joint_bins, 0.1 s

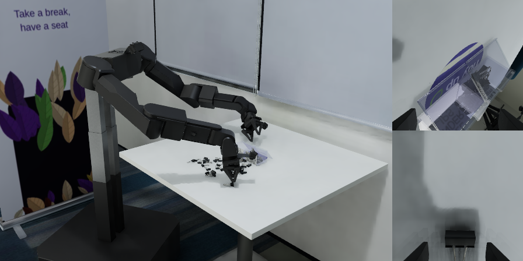R joints -67 20 83 -50 -78 -13 65, 607 -175 37, 15 4 -99, 29 -96 0, 40. L joints 45 -29 -29 49 113 35 -58, 598 263 58, 40 -72 -56, 62 -24 75, 60. Camera 987 -1670 802, -32 88 -34, 94 34 0

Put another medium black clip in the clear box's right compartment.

128 128 128 127 128 128 128 105 128 128 128 128 128 128 128 154
